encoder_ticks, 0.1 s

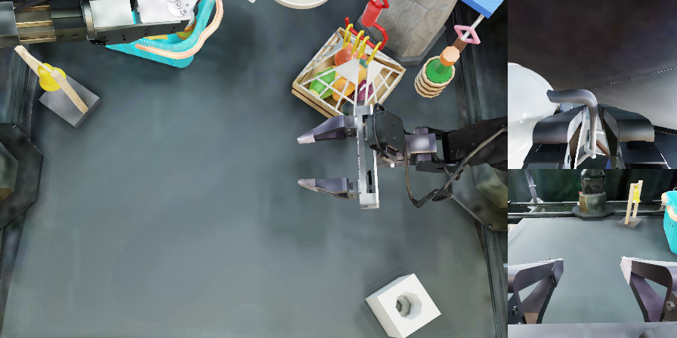R joints 7 -12 68 10 -44 -5, -15 -103 150, 2 97 -23, 100 -2 -1, 60. L joints 16 13 3 -72 -37 -34, 274 -65 337, 76 -65 -3, 15 14 98, 9. Camera -242 -14 848, 29 0 -96, 0 -100 0
2123,1915,2819,2166,1549,1992,60,2235,2193,2085,1225,1625,1658,9

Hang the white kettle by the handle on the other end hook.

2122,1915,2818,2161,1543,1993,61,2232,2185,2085,1233,1624,1649,0
